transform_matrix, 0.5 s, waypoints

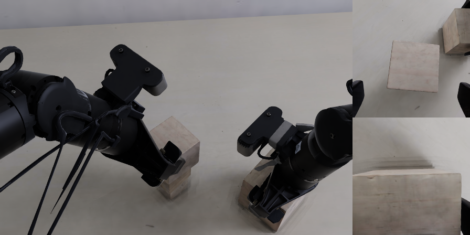R 300 -160 54, 18 17 -97, 70 -71 0, 99. L 312 34 177, 32 -45 -83, -74 -67 7, 99. Camera -18 12 686, 59 -3 -81, -5 -100 0
right matrix: 0.689 0.703 0.179 0.300 0.681 -0.712 0.174 -0.160 0.250 0.002 -0.968 0.054; gripper: 0.099
left matrix: 0.586 -0.743 0.324 0.312 -0.597 -0.666 -0.447 0.034 0.548 0.068 -0.834 0.177; gripper: 0.099

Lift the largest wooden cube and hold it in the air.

right matrix: 0.689 0.702 0.179 0.300 0.680 -0.712 0.174 -0.160 0.250 0.002 -0.968 0.054; gripper: 0.100
left matrix: 0.594 -0.738 0.319 0.310 -0.591 -0.670 -0.450 0.034 0.546 0.079 -0.834 0.179; gripper: 0.100
